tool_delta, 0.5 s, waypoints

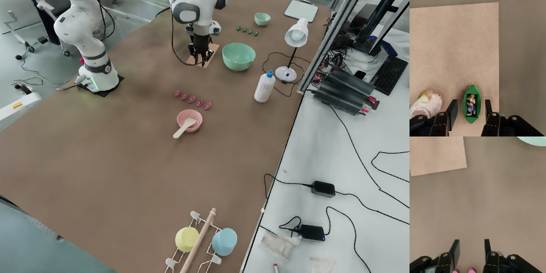R 22 751 999, 0 100 0, 90 0 -43, 37. L 23 861 1285, 0 100 0, -93 0 37, 40. Camera 883, 5 82 57, 100 -6 0

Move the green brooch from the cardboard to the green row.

R500500500500500500499 L499500505500500507499
